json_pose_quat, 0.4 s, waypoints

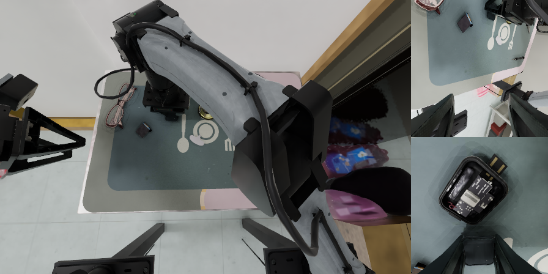R 384 85 13, -3 1 -100, -9 -100 -1, 33. L 253 237 157, 7 -65 -76, 14 -75 65, 60. Camera 171 20 453, 30 -5 -95, -5 -100 4
{"right": {"position": [0.384, 0.085, 0.013], "rotation": [0.005, -0.999, 0.046, 0.017], "gripper": 0.033}, "left": {"position": [0.253, 0.237, 0.157], "rotation": [0.346, 0.935, 0.077, 0.010], "gripper": 0.060}}

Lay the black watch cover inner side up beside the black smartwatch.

{"right": {"position": [0.383, 0.086, 0.015], "rotation": [-0.004, -0.999, 0.042, 0.008], "gripper": 0.029}, "left": {"position": [0.255, 0.236, 0.158], "rotation": [0.350, 0.933, 0.076, 0.015], "gripper": 0.061}}
